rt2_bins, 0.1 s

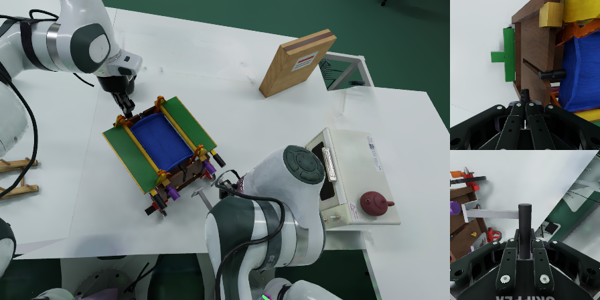R 266 -117 245, -2 14 -99, -85 -52 -6, 18. L 579 193 202, -21 -15 -97, -75 -61 26, 1. Camera 150 11 868, 43 -18 -89, -2 -98 19

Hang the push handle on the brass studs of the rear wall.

0 127 133 119 122 129 131 255 128 128 128 128 128 128 254
